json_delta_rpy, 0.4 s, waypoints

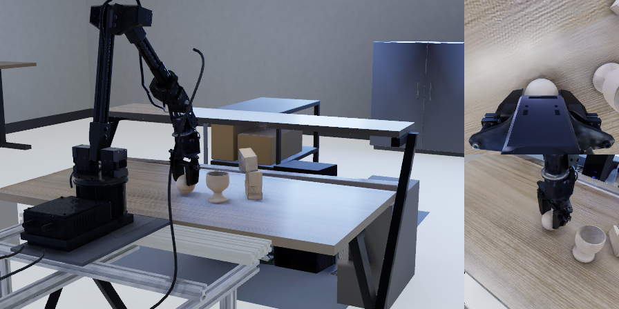R 286 -2 36, 9 -2 -100, -40 -92 -1, 40. Camera -936 -734 374, 87 44 -20, 45 -89 0

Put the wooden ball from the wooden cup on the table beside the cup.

{"arm": {"position": {"x": -0.1, "y": 0.0, "z": -0.2}, "grip": 1.00}}
